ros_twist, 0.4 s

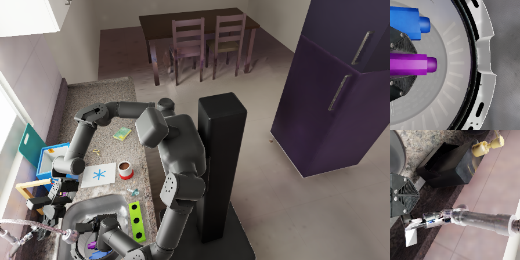R 627 113 138, 58 46 -68, 61 -79 -1, 0. L 471 87 -127, 42 -1 -91, -2 -100 0, 33. Camera 96 690 1164, -19 -70 -69, -96 26 0

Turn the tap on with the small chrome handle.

right_twist: {linear: {x: -0.023, y: -0.011, z: 0.016}, angular: {x: -0.02, y: -0.02, z: -0.03}}
right_gripper: {position: 0.000}
left_twist: {linear: {x: 0.000, y: 0.000, z: 0.000}, angular: {x: 0.00, y: 0.00, z: 0.00}}
left_gripper: {position: 0.000}
